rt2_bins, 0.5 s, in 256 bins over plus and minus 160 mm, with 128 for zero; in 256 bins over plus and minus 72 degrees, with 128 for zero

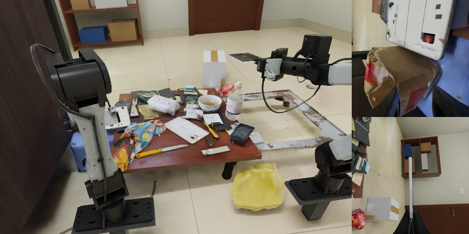R 347 -203 291, 81 57 -11, 11 2 99, 3. L 373 400 73, 84 -5 -54, -53 -22 -82, 33. Camera -381 203 548, 84 -12 -53, -15 -99 0

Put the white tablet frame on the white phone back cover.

0 128 128 128 128 128 128 255 138 127 103 128 127 126 171
